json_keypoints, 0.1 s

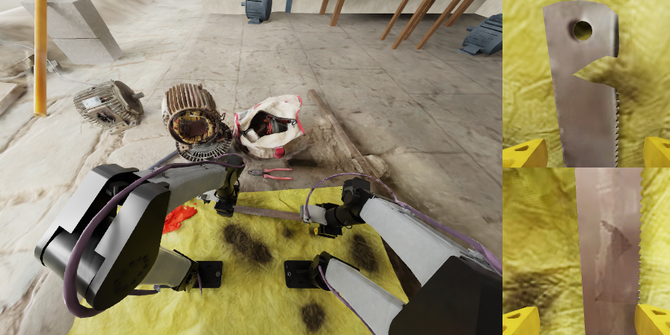R 156 -242 22, 5 18 -98, 99 -16 2, 52. L 221 93 12, -10 1 -100, 98 -16 -10, 50. Camera 53 7 582, 52 0 -85, 0 -100 0
{"right": {"points": [149.8, -263.0, 140.2, 120.3, -235.9, 21.5, 191.3, -247.4, 23.0]}, "left": {"points": [232.7, 92.3, 131.3, 255.4, 87.7, 8.4, 186.2, 98.7, 15.4]}}

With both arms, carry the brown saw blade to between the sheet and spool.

{"right": {"points": [152.3, -263.8, 128.5, 126.0, -238.6, 8.6, 197.1, -250.6, 12.2]}, "left": {"points": [236.2, 92.1, 119.5, 256.9, 89.0, -4.0, 186.6, 100.7, 4.8]}}
